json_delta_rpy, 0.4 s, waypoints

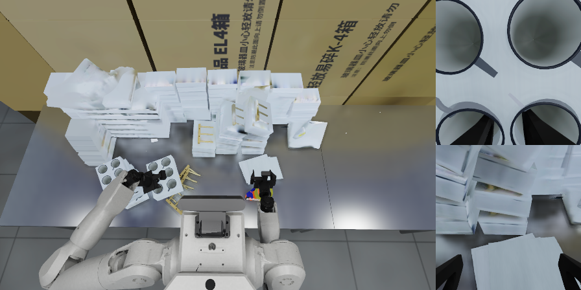R 442 -250 238, 93 0 -37, 0 -100 1, 89. L 352 306 291, 10 -37 -92, -95 -30 2, 28. Camera 31 -24 1501, 41 1 -91, 1 -100 -1

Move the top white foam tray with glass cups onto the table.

{"right": {"position": {"x": 6.6, "y": -15.6, "z": -8.9}, "rotation": {"roll": -6.4, "pitch": -2.7, "yaw": 7.8}, "grip": 0.45}, "left": {"position": {"x": 9.6, "y": -43.8, "z": -24.2}, "rotation": {"roll": 0.3, "pitch": -1.0, "yaw": -1.9}, "grip": 0.00}}
